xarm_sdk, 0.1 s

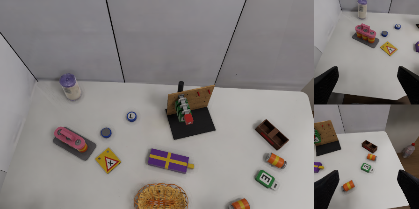R 102 -347 288, 86 -12 -49, -13 -99 1, 100. L 107 320 237, 79 8 -61, 9 -100 -1, 100. Camera 76 8 942, 46 3 -89, 5 -100 -1
right.set_servo_cartesian([101.8, -347.0, 288.5, 179.1, -60.4, -6.6])
right.set_gripper_position(850)
left.set_servo_cartesian([106.8, 320.0, 236.7, -179.1, -52.3, 4.5])
left.set_gripper_position(850)

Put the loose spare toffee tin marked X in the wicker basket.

left.set_servo_cartesian([111.9, 317.9, 236.5, -179.5, -50.8, 3.7])
